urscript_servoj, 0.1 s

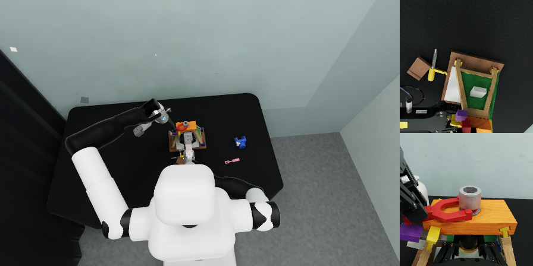R joints 28 11 -69 -83 37 0 -60, 530 16 111, 98 4 -18, 5 -100 2, 28. L joints -108 27 122 -78 103 -40 34, 516 76 179, 13 -33 -93, 93 37 0, 13. Camera -132 -21 1238, 50 -3 -87, -6 -100 0
servoj([0.4959, 0.1865, -1.1973, -1.4433, 0.6396, -0.0011, -1.0541]) # right
rq_move(156) # right
servoj([-1.8793, 0.4706, 2.1329, -1.3637, 1.7950, -0.6987, 0.5849]) # left
rq_move(208) # left

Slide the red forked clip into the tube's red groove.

rq_move(255) # right
servoj([-1.8773, 0.4629, 2.1309, -1.3574, 1.7920, -0.7028, 0.5842]) # left
rq_move(255) # left
